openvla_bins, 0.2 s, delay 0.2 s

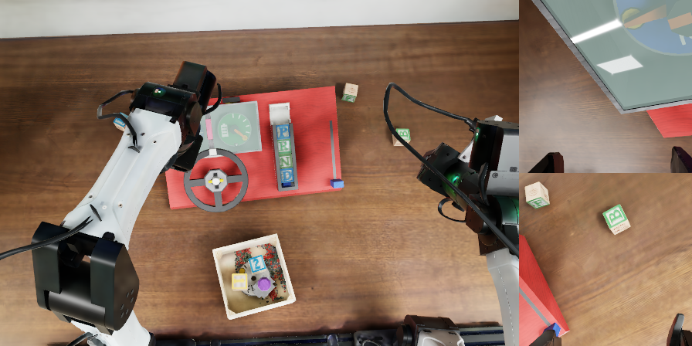R 304 -13 719, 4 -28 96, 88 46 10, 50. L -181 -33 808, -36 18 91, 90 32 29, 50. Camera 895, 1 -36 -93

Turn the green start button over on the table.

128 128 128 128 128 128 128 112 140 130 110 128 132 133
